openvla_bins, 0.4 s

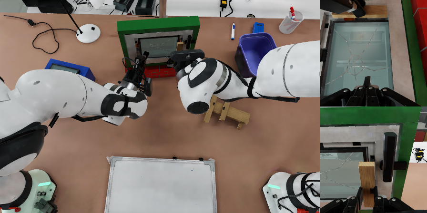R 86 -234 879, -9 -70 71, 100 -9 4, 23. L -63 -237 899, 38 -86 34, -1 36 93, 0. Camera 927, 1 -38 -93

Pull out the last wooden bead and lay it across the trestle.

140 166 114 108 127 136 0 128 128 128 128 128 128 0
